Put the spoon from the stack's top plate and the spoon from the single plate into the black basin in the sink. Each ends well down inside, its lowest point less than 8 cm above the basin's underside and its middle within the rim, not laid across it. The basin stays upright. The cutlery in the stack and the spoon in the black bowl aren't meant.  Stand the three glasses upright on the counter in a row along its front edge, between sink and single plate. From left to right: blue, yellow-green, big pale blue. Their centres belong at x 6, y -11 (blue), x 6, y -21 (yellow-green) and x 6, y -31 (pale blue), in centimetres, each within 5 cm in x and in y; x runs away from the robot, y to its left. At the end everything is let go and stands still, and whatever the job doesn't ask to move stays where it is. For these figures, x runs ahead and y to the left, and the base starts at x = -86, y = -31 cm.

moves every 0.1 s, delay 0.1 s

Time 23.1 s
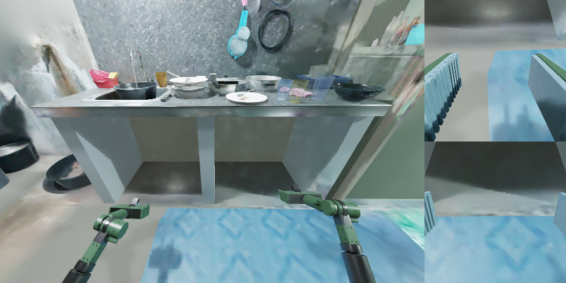C531 R601659384500564577600501499086e607653256 L402674375504570571600501494049e388654247 E500531

R503449488503500500500 L503441499499504501500
R502449488 L503441499499503500500
R502449488503500500500 L504441499500503500500
R503449489503500500500 L504441499500504500500
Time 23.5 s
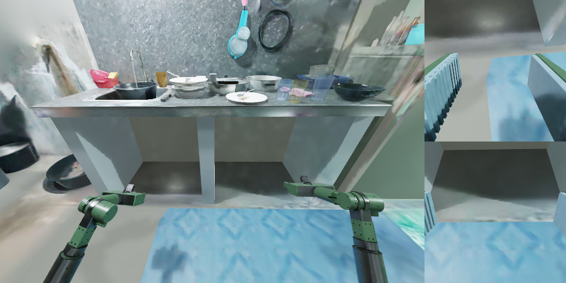C531 R602638379500561579600501499086e609651263 L404650374507571570599501488049e384650261 E500531

R503450488503500499500 L504441499500504500500
R503448489503500499500 L504440499500503500500
R502448488503500500500 L504440500500503500500
R502447489503500500500 L504440500500504501500
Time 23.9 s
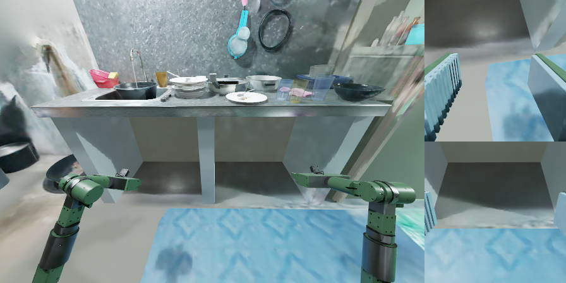C531 R603617374501558581600501499086e612646275 L406626373511572568599501483049e382642281 E500531

R502448489503500500500 L503440499500504501500
R503448489503500500500 L503439499500503500500
R503448488503500500500 L504439499500503500500
R503447488503500500500 L504440499500503500500e489446546
